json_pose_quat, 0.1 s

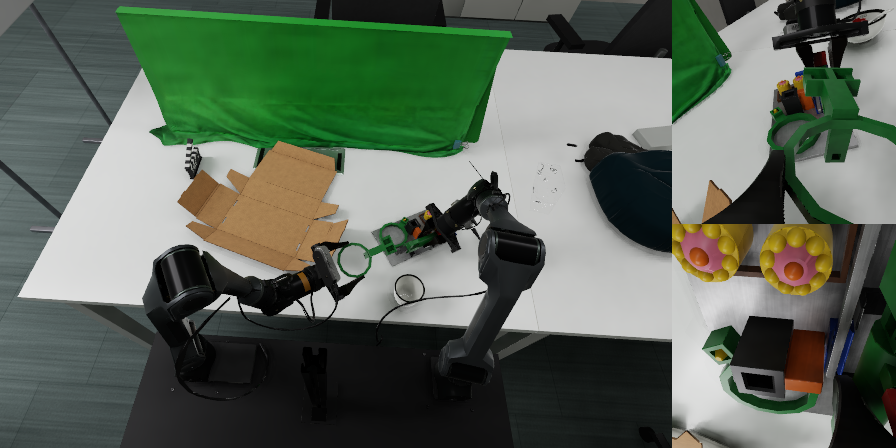R 349 -259 45, -8 45 -89, -86 -47 -17, 24. L 229 -49 118, 57 -79 -23, -81 -48 -35, 86. Camera -167 -20 934, 52 2 -85, 7 -100 2
{"right": {"position": [0.349, -0.259, 0.045], "rotation": [0.181, -0.846, 0.479, 0.148], "gripper": 0.024}, "left": {"position": [0.229, -0.049, 0.118], "rotation": [0.177, 0.620, -0.480, 0.595], "gripper": 0.086}}

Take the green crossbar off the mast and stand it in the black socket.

{"right": {"position": [0.348, -0.259, 0.041], "rotation": [0.180, -0.845, 0.483, 0.145], "gripper": 0.000}, "left": {"gripper": 0.075}}
